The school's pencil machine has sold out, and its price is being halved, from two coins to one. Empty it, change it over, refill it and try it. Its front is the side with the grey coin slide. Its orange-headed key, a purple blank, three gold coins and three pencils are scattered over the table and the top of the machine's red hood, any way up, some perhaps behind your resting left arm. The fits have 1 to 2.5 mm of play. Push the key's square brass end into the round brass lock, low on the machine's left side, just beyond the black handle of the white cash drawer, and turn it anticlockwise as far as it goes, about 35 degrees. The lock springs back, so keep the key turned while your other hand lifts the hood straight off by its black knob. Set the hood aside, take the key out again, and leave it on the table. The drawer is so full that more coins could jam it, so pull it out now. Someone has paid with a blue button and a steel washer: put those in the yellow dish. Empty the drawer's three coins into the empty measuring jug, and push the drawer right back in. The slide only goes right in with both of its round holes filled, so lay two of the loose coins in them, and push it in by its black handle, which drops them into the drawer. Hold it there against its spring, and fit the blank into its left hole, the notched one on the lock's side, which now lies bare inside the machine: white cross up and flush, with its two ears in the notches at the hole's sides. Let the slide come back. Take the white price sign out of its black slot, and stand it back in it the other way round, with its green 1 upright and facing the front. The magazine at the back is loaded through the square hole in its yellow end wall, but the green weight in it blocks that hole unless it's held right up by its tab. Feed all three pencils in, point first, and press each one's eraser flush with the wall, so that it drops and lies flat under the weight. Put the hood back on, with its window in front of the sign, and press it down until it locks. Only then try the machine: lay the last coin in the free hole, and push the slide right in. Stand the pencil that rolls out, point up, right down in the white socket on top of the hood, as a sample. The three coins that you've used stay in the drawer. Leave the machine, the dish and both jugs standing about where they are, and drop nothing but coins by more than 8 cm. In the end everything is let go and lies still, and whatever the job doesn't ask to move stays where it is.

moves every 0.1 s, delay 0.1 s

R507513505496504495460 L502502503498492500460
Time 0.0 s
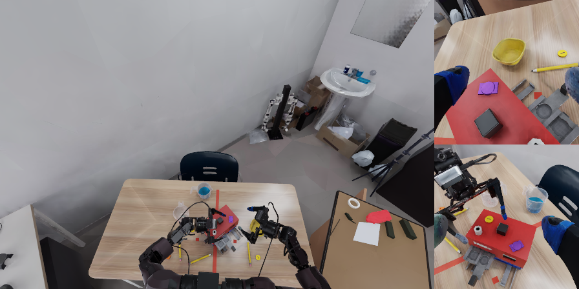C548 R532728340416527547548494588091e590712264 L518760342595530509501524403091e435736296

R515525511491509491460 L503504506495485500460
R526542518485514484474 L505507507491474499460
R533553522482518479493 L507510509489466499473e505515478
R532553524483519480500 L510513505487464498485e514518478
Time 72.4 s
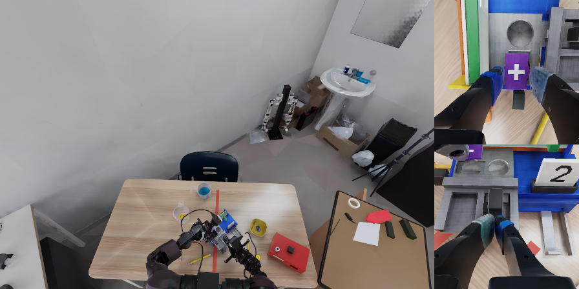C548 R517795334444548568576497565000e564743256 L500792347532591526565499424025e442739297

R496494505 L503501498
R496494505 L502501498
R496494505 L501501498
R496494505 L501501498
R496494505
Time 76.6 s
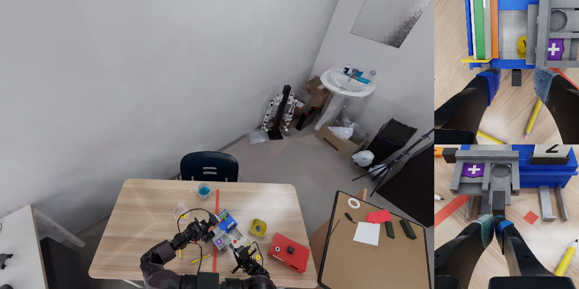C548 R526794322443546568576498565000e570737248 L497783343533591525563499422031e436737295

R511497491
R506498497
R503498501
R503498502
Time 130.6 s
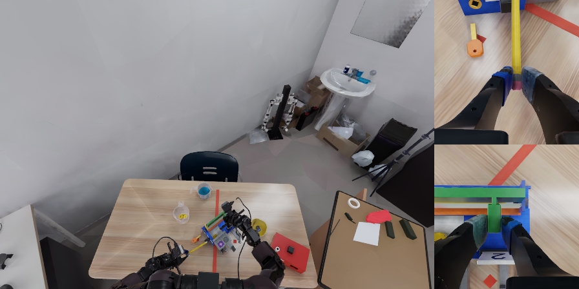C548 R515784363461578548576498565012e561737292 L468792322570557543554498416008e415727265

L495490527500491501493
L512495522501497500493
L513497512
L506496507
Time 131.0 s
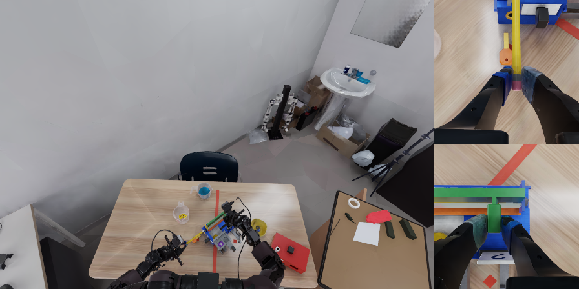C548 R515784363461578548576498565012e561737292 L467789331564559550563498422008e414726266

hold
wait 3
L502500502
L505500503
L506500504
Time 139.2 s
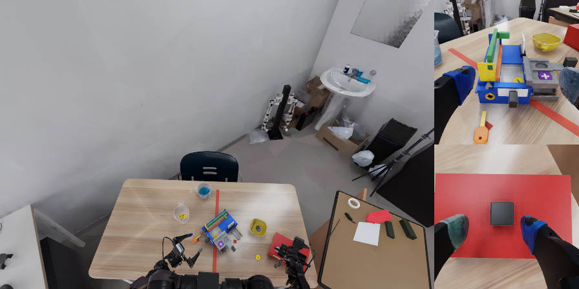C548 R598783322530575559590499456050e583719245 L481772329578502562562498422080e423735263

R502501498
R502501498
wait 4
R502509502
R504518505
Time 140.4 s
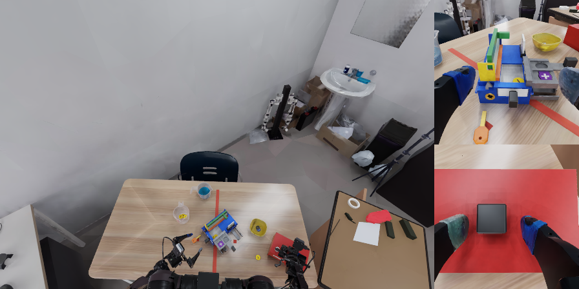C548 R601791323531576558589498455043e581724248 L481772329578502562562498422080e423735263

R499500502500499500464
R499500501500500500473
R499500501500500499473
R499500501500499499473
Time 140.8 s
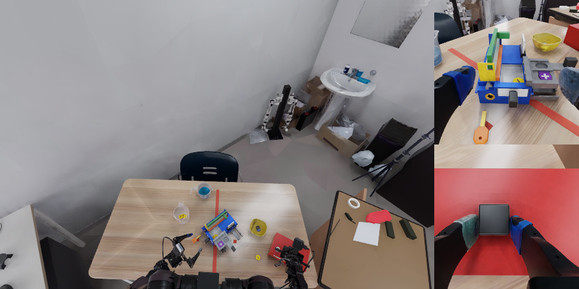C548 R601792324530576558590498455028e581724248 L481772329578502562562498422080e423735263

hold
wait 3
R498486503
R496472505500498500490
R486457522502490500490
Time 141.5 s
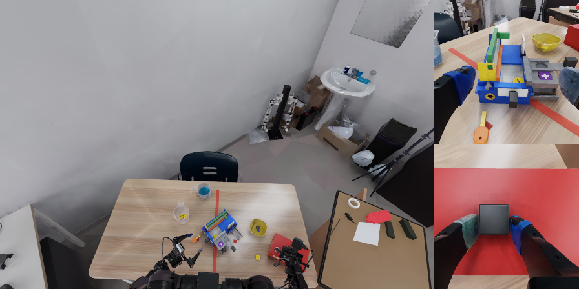C548 R599790323529577556590498456028e582723249 L481772329578502562562498422080e423735263

R479448537503483499490
R468448541503480500490
R463450540503479500490e509488520
R453459534503479500490e506495520
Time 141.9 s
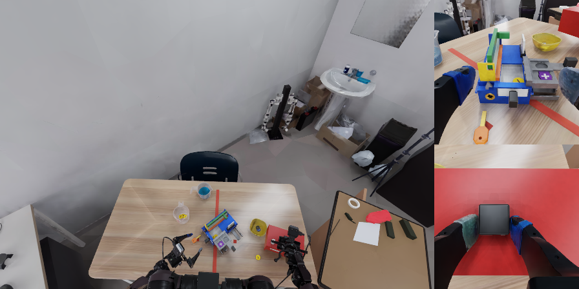C548 R590775333516578560597498476028e587715253 L481772329578502562562498422080e423735263

R447465531504479500490
R439477523503479500490
R437482519503480500490
R434484517503481501490
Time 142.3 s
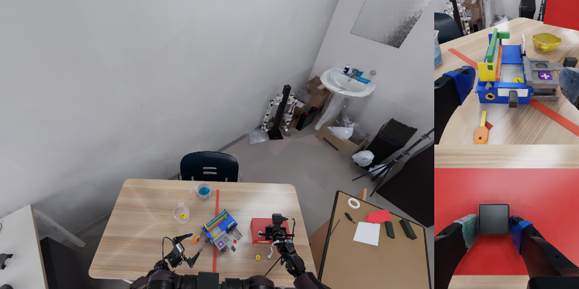C548 R570765343499578563600498505028e588716261 L481772329578502562562498422080e423735263

R432484517503481502490
R431484517504481502490
R431484517504480502490
R431485515503480503490
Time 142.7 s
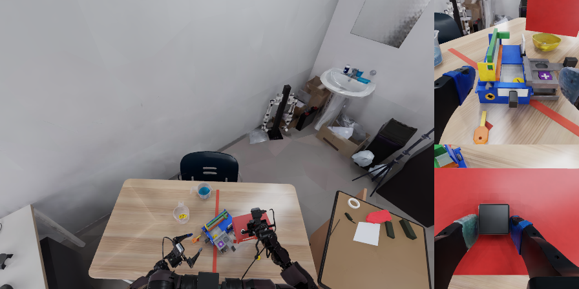C548 R545762348483578561595497530028e583725272 L481772329578502562562498422080e423735263

R432485515503481503490
R435486515502482502490
R435486514502481502490
R448493512502485502490
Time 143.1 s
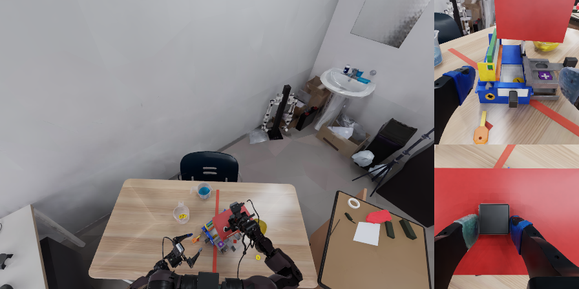C548 R520759352467577554584499554028e573732286 L481772329578502562562498422080e423735263

R461499509502489502490
R479511505501495501490
R489517503
R496522501
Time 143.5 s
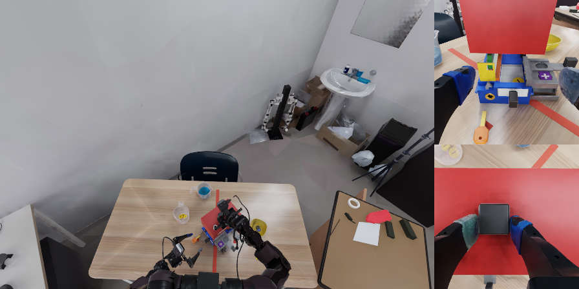C548 R508761356460576551577498564028e565734292 L481772329578502562562498422080e423735263

R498523499
R498521500
R498519500
R498511500
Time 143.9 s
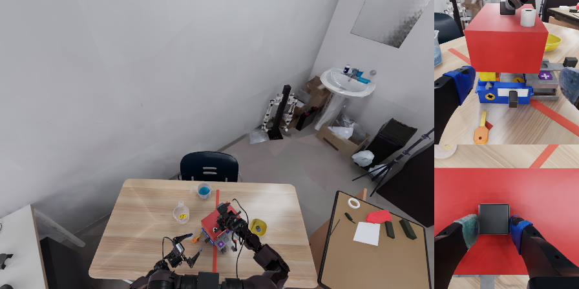C548 R508770356460576551577498564028e564737290 L481772329578502562562498422080e423735263

R498503500
hold
R498499500
R498498500
R498499500
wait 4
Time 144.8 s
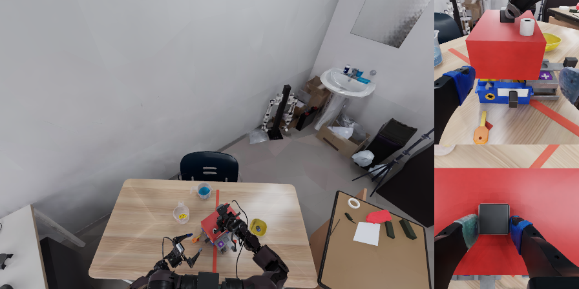C548 R507773355459576551577498564028e564737290 L481772329578502562562498422080e423735263

R500501501500499500490
R500503501
R500505501
R500506501
R499506500
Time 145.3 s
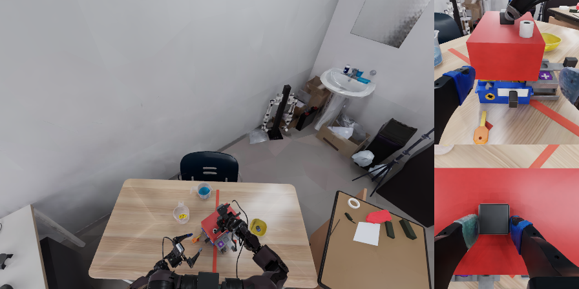C548 R508774356459576551577499564028e564737290 L481772329578502562562498422080e423735263

R500507500
R499507500
R500506500
R499506499
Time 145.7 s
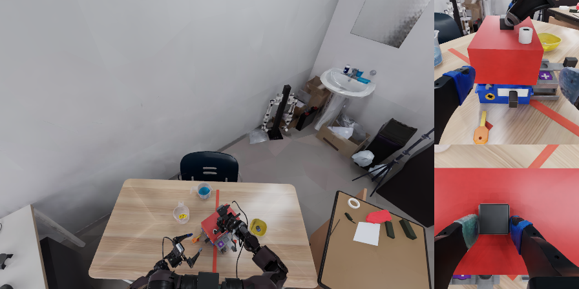C548 R508777356459576551577499564028e563738289 L481772329578502562562498422080e423735263

R500507500
R500507499
R500507499
R500507500
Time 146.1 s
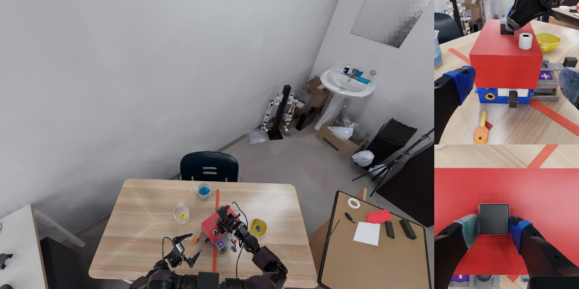C548 R508779356459576551577499564028e563738289 L481772329578502562562498422080e423735263

R500507500
R501508499
R501509499
R501508499
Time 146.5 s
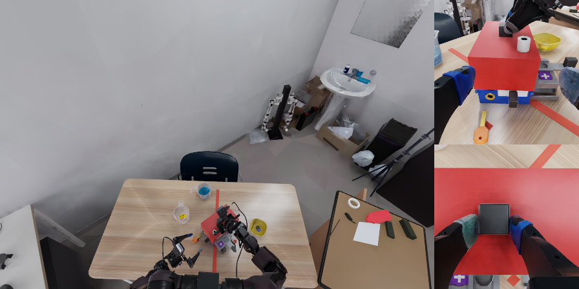C548 R507781356458575551576499565028e562739288 L481772329578502562562498422080e423735263

R500505499
R501504499
R501503499
R501503499
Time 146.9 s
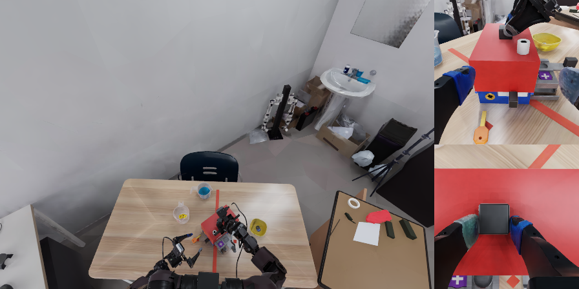C548 R507781356458575551576498565028e562739288 L481772329578502562562498422080e423735263

R501503499
R501503499
R501503499
R501503499
R501498500
R501492501
R500493501
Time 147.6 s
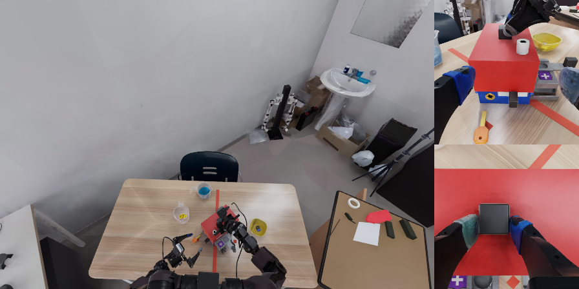C548 R507781356458575551576498565028e562739288 L481772329578502562562498422080e423735263

R501495501
R500495501
R500495501
R500495501
R500495501
R500495501
R500495501
R500499500
R500503499
R500503500500499500523
R500501500500499500523
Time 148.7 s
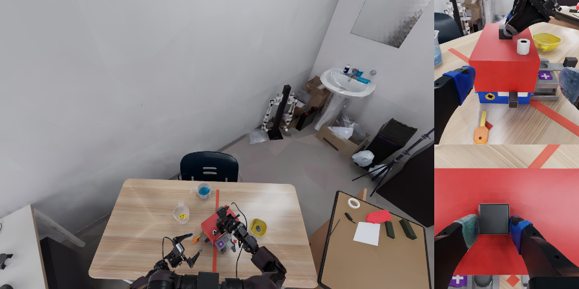C548 R507781356458575551576498565029e562739289 L481772329578502562562498422080e423735263

R500500500500500500519
hold
hold
hold
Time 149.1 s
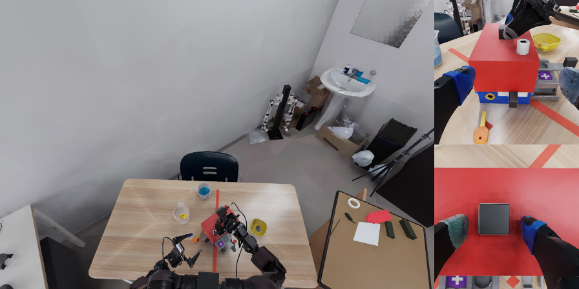C548 R507782356458575551576499565049e562739288 L481772329578502562562498422080e423735263

hold
R506487496
R511475492
R530487481500500500491
R546506471499500499491
R558524461496500496494
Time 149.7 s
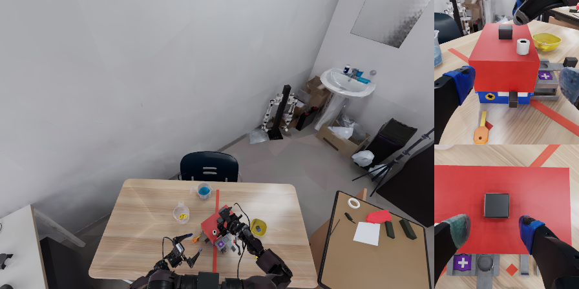C548 R513776351457574551575499566044e568736284 L481772329578502562562498422080e423735263

R558527461497499497500
R557527461497499497500
R559528460496499496500
R558528459496499496500
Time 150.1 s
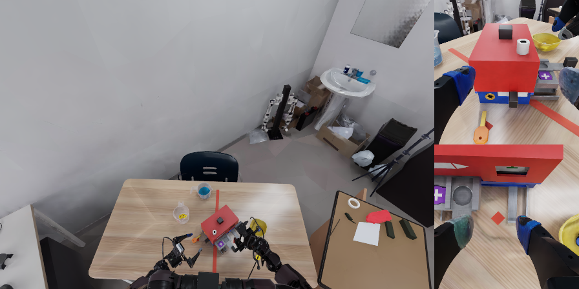C548 R533786336458577548574499568041e581728270 L481772329578502562562498422080e423735263

R560529459496499496500
R557528460496499496500
R555526463497499496500
R536524476497500497500
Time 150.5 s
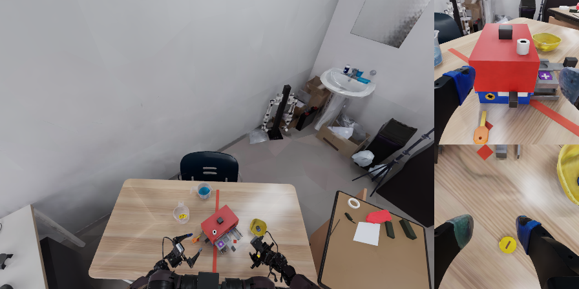C548 R553796321459579545572498569041e587718263 L481772329578502562562498422080e423735263

R520524488497500498500
R503513497
R500505499
hold
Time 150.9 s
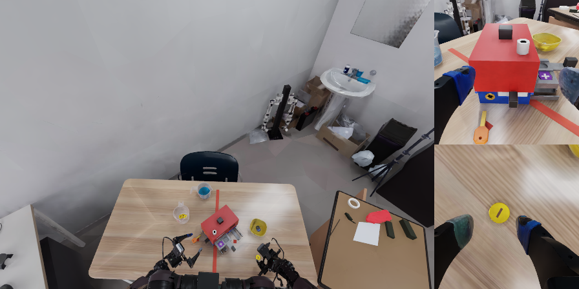C548 R561803316460581542572499569041e587719261 L481772329578502562562498422080e423735263

hold
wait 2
R498510503
R496520505
R494521505
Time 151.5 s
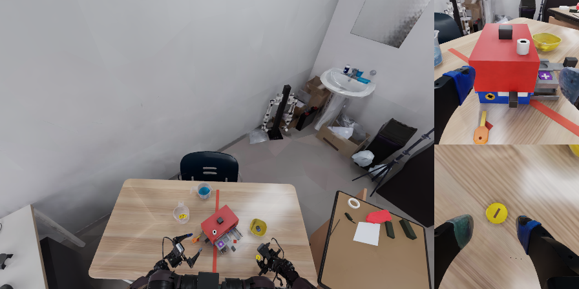C548 R561805317461582542572498570041e586721262 L481772329578502562562498422080e423735263

R496518504
R498510503501501500460
R499504501500501500460
R500501500500500500474
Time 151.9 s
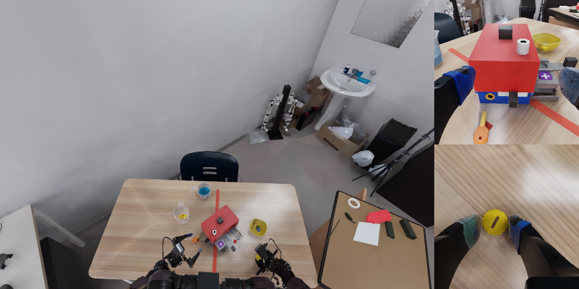C548 R559811318460581543572499570026e583726263 L481772329578502562562498422080e423735263

R501500500500500500477
R501501500500500500477
R501501500500500499477
hold
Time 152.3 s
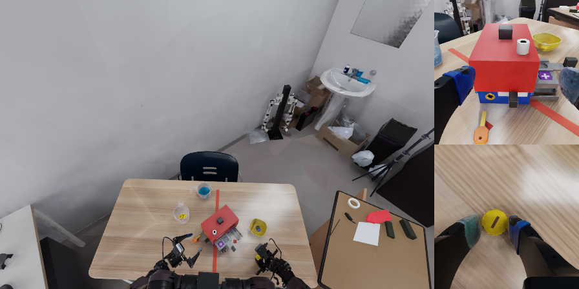C548 R559811318460581543572498569025e583726263 L481772329578502562562498422080e423735263

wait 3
R498488501
R495475502500501500490
R475462513
R459457522502502500490
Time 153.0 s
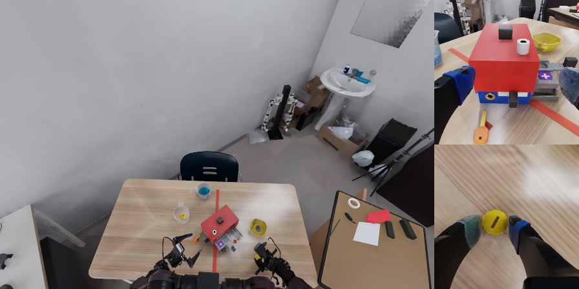C548 R557806318461582541572499569025e584724262 L481772329578502562562498422080e423735263

R443454525503502503490
R443454525503502503490
R440460527503501503490
R437464530504501503490
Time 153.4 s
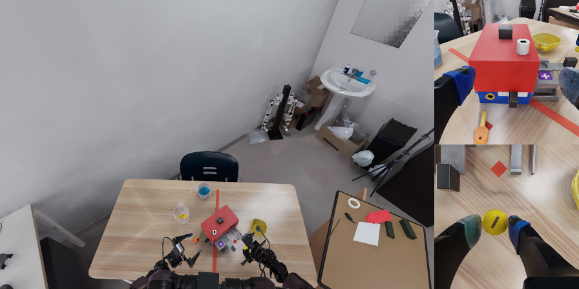C548 R539791326464583542574499567025e583725265 L481772329578502562562498422080e423735263

R439483529503502503490
R442500525502501503490
R464515514
R483520507
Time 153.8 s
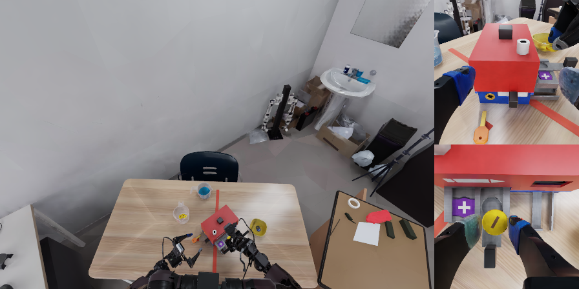C548 R517787335463581545575498566025e573737273 L481772329578502562562498422080e423735263

R498514502
R499505501
R498499501
R498498501
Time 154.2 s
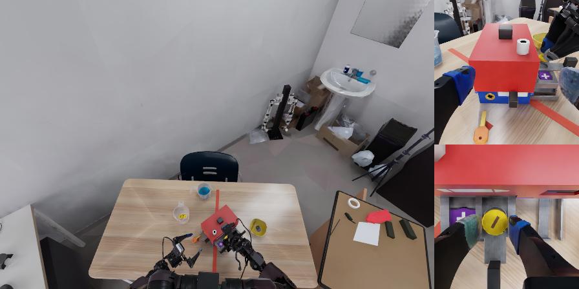C548 R516792337464582545576498565025e569740274 L481772329578502562562498422080e423735263

R499498501
hold
R499504501
R499508500
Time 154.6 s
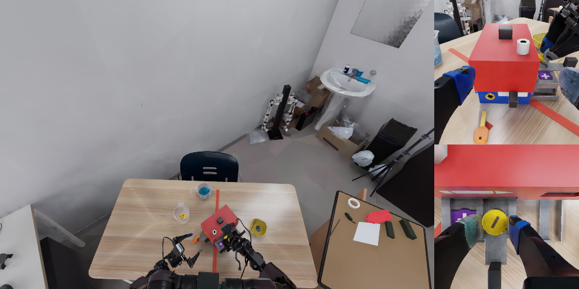C548 R515792337463581545576498565025e569740274 L481772329578502562562498422080e423735263

R499510498
R499510498
R499506499500500501514
R500503499500500500510
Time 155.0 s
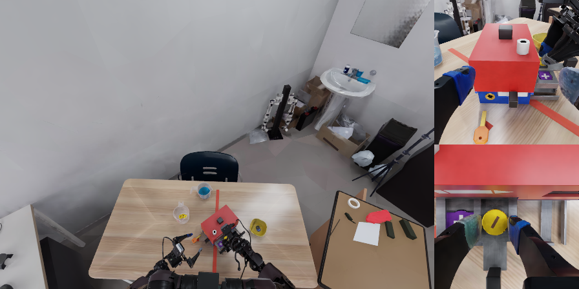C548 R515795337463581546576498565025e568740274 L481772329578502562562498422080e423735263

R499501499500499500507
hold
hold
hold
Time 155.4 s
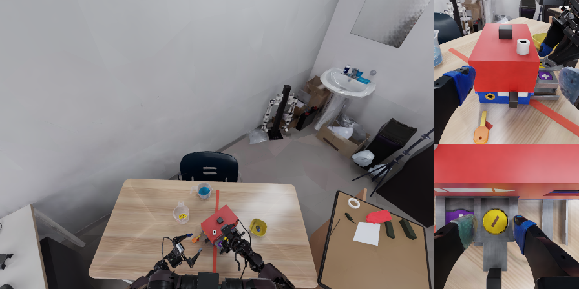C548 R515795337463581546576498565034e568740274 L481772329578502562562498422080e423735263

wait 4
R502487499
R504474499500501501500
R516463487506501505467
R529461474511502508467
R539473458514501511481
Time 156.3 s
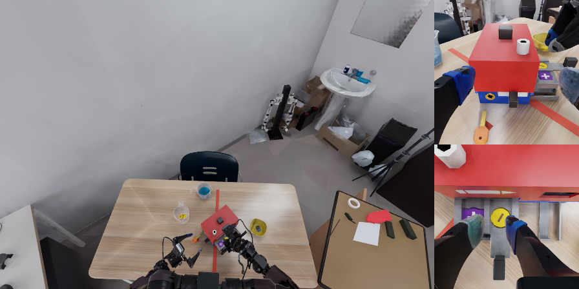C548 R517785333458576550576499565010e574736270 L481772329578502562562498422080e423735263

R541481454516500513500
R531517463513500511500
R516545478511499509500
R507548490506501507500
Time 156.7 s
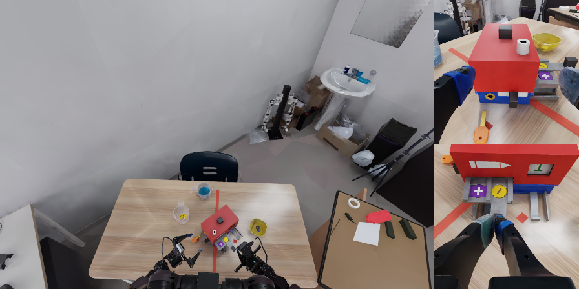C548 R529782321446552566576496565000e585721256 L481772329578502562562498422080e423735263

R502536494503501505500
R501515502503501502500
R501506502
hold
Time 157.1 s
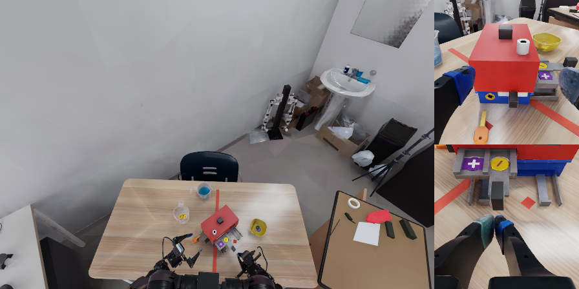C548 R530794318444546568576498565000e579729254 L481772329578502562562498422080e423735263

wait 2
R496499505
R493500509
R490500513
R488500515
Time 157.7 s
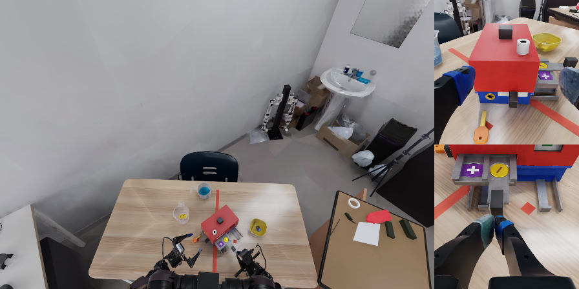C548 R528794320444546569576497564000e578731254 L481772329578502562562498422080e423735263

R486498517
R483496520
R482496521
R482496522
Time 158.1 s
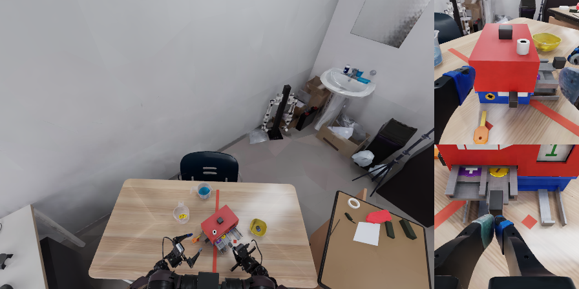C548 R523795326444547568576497564000e575735257 L481772329578502562562498422080e423735263

R483495520
R485495519
R487495516
R489495514
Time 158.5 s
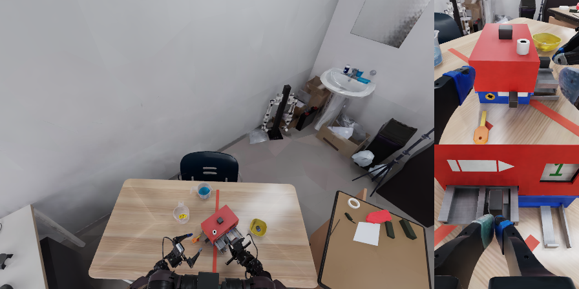C548 R518795332444548568576497565000e572738261 L481772329578502562562498422080e423735263

R493495509
R496495506
R496494506
R496494506
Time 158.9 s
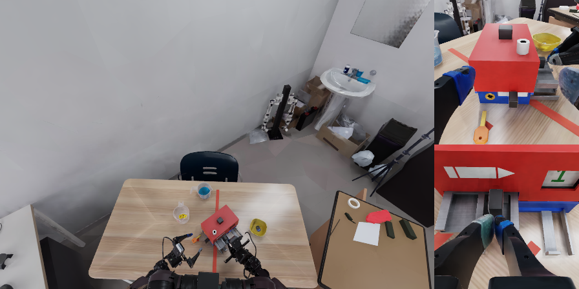C548 R517795334444548568576497565000e570739262 L481772329578502562562498422080e423735263

R496494505
R496494505
R495493505
R495493505
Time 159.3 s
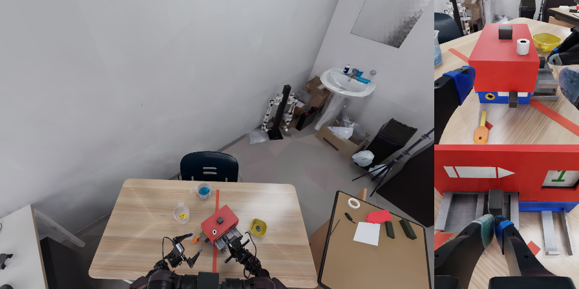C548 R517795334444548567576497565000e570739262 L481772329578502562562498422080e423735263

R495494505
R495494505
R495493505502500502500
R495493505502500502500
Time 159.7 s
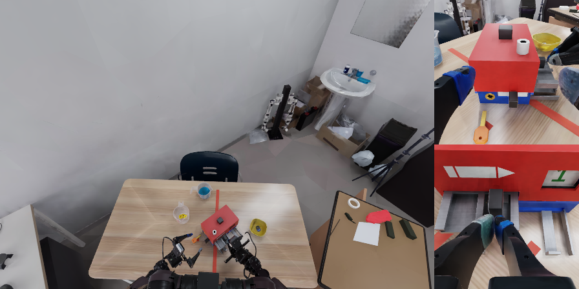C548 R517795334444548567576497565000e570739262 L481772329578502562562498422080e423735263

R495493505502500502500
R496493505502501502500
R496493505502501502500
R495493505
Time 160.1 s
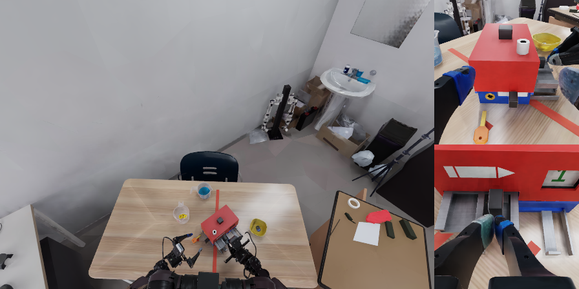C548 R517795334444548567576497565000e570739262 L481772329578502562562498422080e423735263

R495494505
R495494505502500502500
R495493505502500502500
R495493505502500502500
